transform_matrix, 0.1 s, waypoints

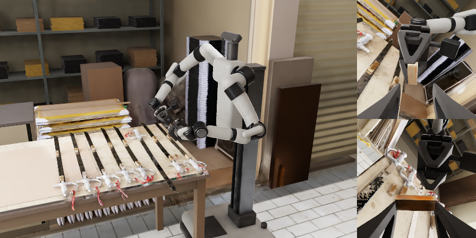R 344 -16 136, -4 98 -17, 60 16 79, 44. L 346 55 153, -2 -100 0, -76 1 64, 38. Camera 934 1689 819, -33 -88 -34, -94 35 0
right matrix: -0.801 0.597 -0.042 0.344 0.071 0.164 0.984 -0.016 0.594 0.785 -0.173 0.136; gripper: 0.044
left matrix: 0.645 -0.764 -0.018 0.346 -0.012 0.013 -1.000 0.055 0.764 0.645 -0.001 0.153; gripper: 0.038

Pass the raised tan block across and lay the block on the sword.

right matrix: -0.765 0.644 0.012 0.344 0.018 0.002 1.000 0.005 0.644 0.765 -0.014 0.150; gripper: 0.035
left matrix: 0.644 -0.764 -0.016 0.346 -0.008 0.015 -1.000 0.055 0.765 0.644 0.004 0.153; gripper: 0.037
